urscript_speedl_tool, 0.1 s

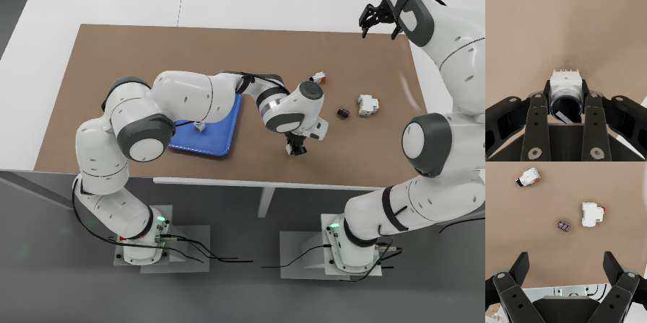R 431 677 717, 2 100 -1, 99 -2 -11, 88. L 189 979 470, 0 100 -4, 34 -4 -94, 33. Camera 1022, 0 92 39, 100 0 0

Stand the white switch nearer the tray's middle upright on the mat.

speedl(in_tool([0.000, 0.000, 0.000, 0.00, 0.00, 0.00]), a=5) # right
rq_move(0) # right
speedl(in_tool([-0.002, 0.002, 0.021, 0.00, 0.00, 0.00]), a=5) # left
rq_move(254) # left
